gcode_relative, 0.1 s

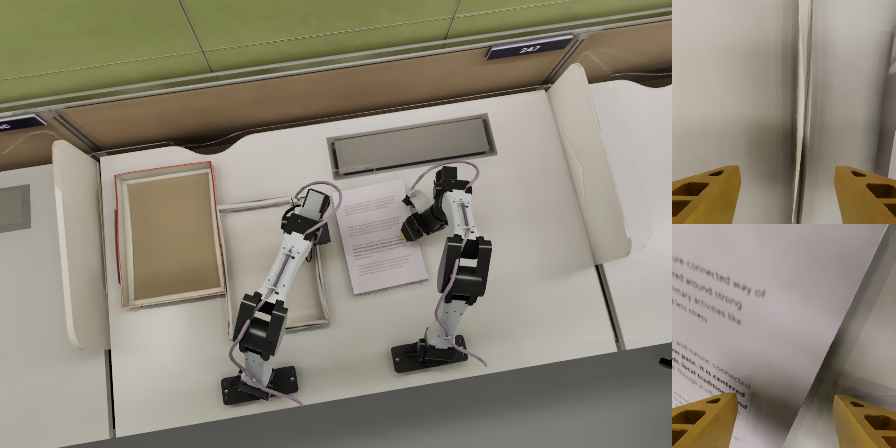R 334 -261 28, -14 40 -90, 26 -87 -43, 52. L 367 33 78, 15 -3 -99, 0 -100 3, 50. Camera 81 10 1431, 22 -4 -98, -18 -98 0

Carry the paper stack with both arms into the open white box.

T1 G91 G1 X0.0 Y0.0 Z0.0 A0.0 B0.0 C0.0 S52.8
T2 G91 G1 X-0.5 Y-9.8 Z-0.1 A-2.7 B0.7 C2.0 S50.2
